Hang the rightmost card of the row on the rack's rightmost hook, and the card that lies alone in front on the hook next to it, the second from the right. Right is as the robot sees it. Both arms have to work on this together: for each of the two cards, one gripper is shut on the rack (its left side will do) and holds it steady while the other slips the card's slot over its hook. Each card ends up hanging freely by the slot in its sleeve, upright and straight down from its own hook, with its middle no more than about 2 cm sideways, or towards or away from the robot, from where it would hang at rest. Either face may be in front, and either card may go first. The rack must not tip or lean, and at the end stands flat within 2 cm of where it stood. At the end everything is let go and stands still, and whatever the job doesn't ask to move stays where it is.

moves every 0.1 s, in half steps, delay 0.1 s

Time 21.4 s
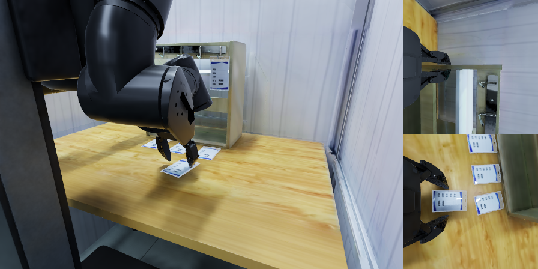C518 R484582412514596522584500445084e478510321 L440523501541512590591500458013e348510386

R496516499e555504494
R499514498
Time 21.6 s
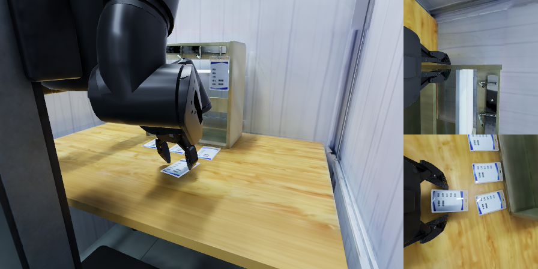C518 R484584412514596522583500445084e482510320 L440523501541512590591500458013e348510386

R496508499498498501495
R497506499498500501495
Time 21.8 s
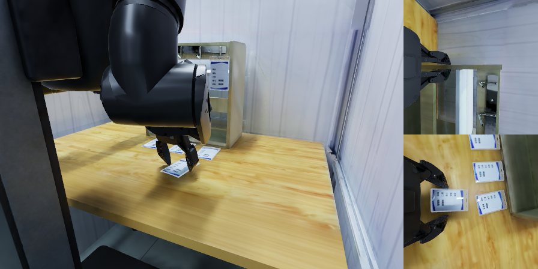C518 R484585411514596522584500445083e485510320 L440523501541512590591500458013e348510386

R497506499500500500492e534500499
R499506498499500498494e542500498
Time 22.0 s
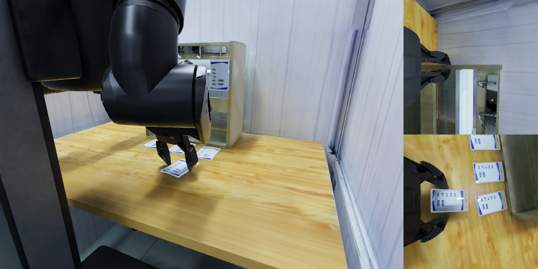C518 R484585412514596522584500445081e486511320 L440523501541512590591500458013e348510386

R499506496497498499460
R497506499498500501460
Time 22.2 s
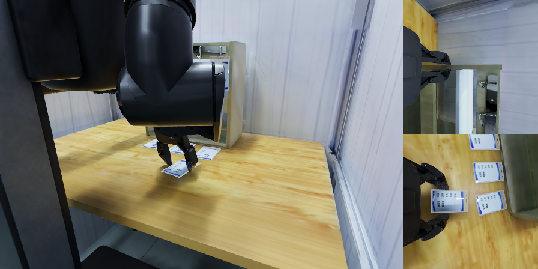C518 R484585412515596522584500445076e489510319 L440523501541512590591500458013e348510386

R499504496498500501460
R498504494498500501460
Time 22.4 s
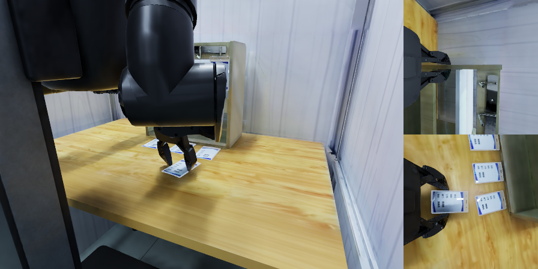C518 R484584412515596522584500445073e490511320 L440523501541512590591500458013e348510386

R499506496498500501460
R499506496
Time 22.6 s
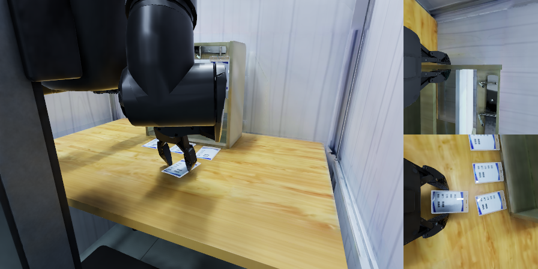C518 R484584412515596522584500445073e490511320 L440523501541512590591500458013e348510386

R499504496
R499504496
R503482503505500496490
R506460511510500492490
R513442532521492488490
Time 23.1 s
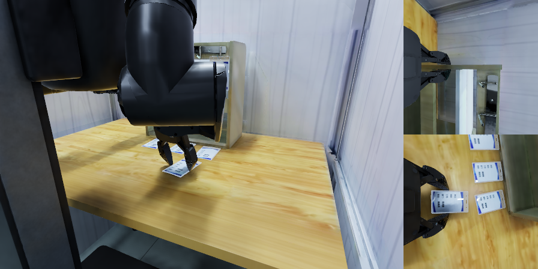C518 R485583412517596523584499445073e490510319 L440523501541512590591500458013e348510386

R522436545529484486490
R529438547531482485490
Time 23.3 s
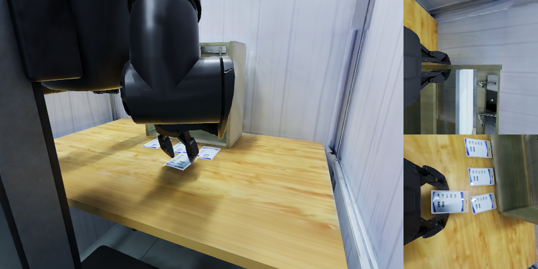C518 R487577416520593532586499448073e493509317 L440523501541512590591500458013e348510386

R527442548531480485490
R522442545531480485490
